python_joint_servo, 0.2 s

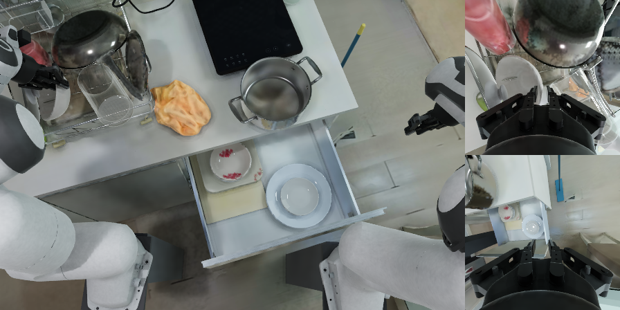R joints -22 -7 -5 -149 15 132 -93, 366 -477 154, -5 25 -97, 17 -95 -25, 30. L joints 5 5 25 -134 -31 130 -5, 453 514 163, 12 -35 -93, 19 -91 37, 22. Camera -25 7 1126, 29 1 -96, 4 -100 0
right.servo_j([-0.382, -0.120, -0.090, -2.593, 0.261, 2.296, -1.627])
right.gripper.move(0.030)
left.servo_j([0.095, 0.091, 0.430, -2.342, -0.543, 2.266, -0.088])
left.gripper.move(0.022)

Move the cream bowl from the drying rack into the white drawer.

left.servo_j([0.097, 0.103, 0.431, -2.334, -0.550, 2.266, -0.074])
